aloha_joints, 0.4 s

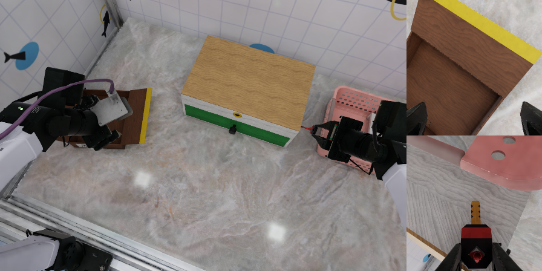R joints 6 119 94 -34 -30 92, 503 -184 127, 42 53 -74, -86 -4 -51, 23. L joints 7 80 58 -42 7 47, 328 331 140, 45 -6 -89, -58 -77 -24, 72. Camera 144 0 753, 36 14 -92, 35 -94 0
[0.128, 1.396, 1.011, -0.736, 0.127, 0.813, 0.78, 0.096, 2.073, 1.646, -0.592, -0.516, 1.604, 0.25]

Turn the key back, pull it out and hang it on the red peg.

[0.128, 1.396, 1.011, -0.736, 0.127, 0.813, 0.78, 0.113, 2.077, 1.655, -0.600, -0.517, 1.603, 0.09]
